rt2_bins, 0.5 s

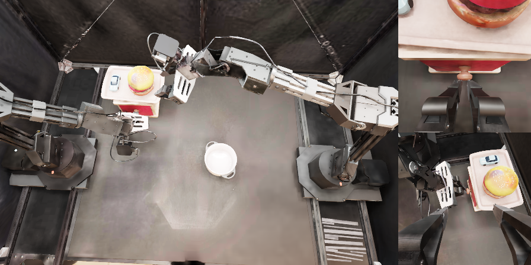R 161 107 318, 12 75 -65, 99 -15 0, 58. L 173 239 66, 50 0 -86, 2 -100 1, 6. Camera -199 -5 871, 37 0 -93, 4 -100 2

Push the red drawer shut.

0 128 128 128 128 128 128 0 132 128 128 128 128 128 225
